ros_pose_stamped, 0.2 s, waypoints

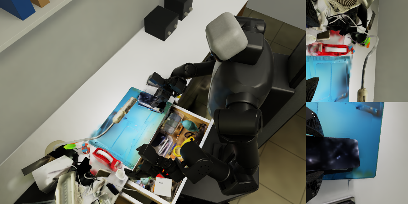R 379 -75 62, 53 -6 -85, -12 -99 0, 66. L 371 349 240, 79 -19 -59, -24 -97 -2, 92. Camera 189 646 1261, 13 -50 -85, -97 -25 0
right_pose: {position: {x: 0.3790, y: -0.0752, z: 0.0615}, orientation: {x: 0.959, y: -0.056, z: 0.276, w: 0.017}}
right_gripper: {position: 0.0660}
left_pose: {position: {x: 0.3708, y: 0.3491, z: 0.2402}, orientation: {x: 0.884, y: -0.112, z: 0.450, w: 0.048}}
left_gripper: {position: 0.0924}

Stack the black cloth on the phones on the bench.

right_pose: {position: {x: 0.3782, y: -0.1748, z: 0.0604}, orientation: {x: 0.959, y: -0.060, z: 0.278, w: 0.017}}
right_gripper: {position: 0.0510}
